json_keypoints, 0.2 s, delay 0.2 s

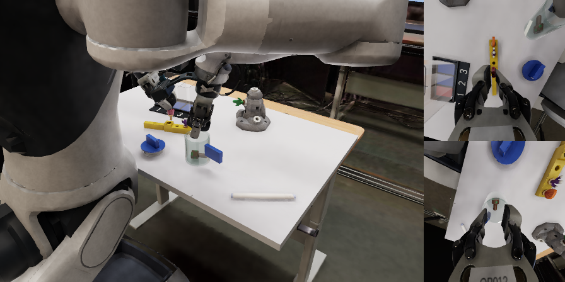R 277 -80 84, -13 22 -97, 86 50 -1, 32. L 351 81 78, 20 -54 -82, -91 -40 4, 7. Camera -253 -539 490, 67 52 -53, 61 -79 0
{"right": {"points": [293.1, -106.4, 199.9, 254.8, -93.4, 84.0, 299.4, -67.4, 83.7]}, "left": {"points": [327.6, 145.9, 176.4, 338.8, 76.0, 78.6, 363.9, 87.0, 77.4]}}

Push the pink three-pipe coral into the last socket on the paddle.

{"right": {"points": [293.1, -106.4, 199.7, 254.0, -93.7, 83.8, 299.8, -67.0, 83.4]}, "left": {"points": [327.5, 134.5, 174.0, 345.2, 66.7, 76.1, 363.5, 74.8, 75.8]}}
